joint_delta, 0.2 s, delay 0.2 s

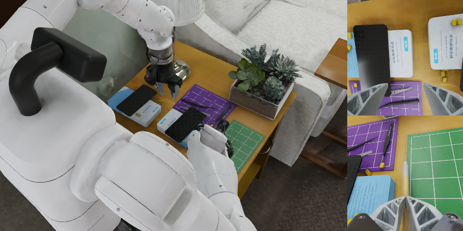R joints -71 -61 38 -90 73 23 -37, 481 -63 51, 61 21 -77, 5 -97 -23, 7. L joints -14 -81 79 -63 11 -42 2, 509 159 130, 0 -14 -99, 4 99 -14, 45. Camera -199 -396 1089, 51 38 -77, 60 -80 0

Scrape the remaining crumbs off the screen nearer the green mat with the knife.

R513479472562437456506493 L500501501499502500501501
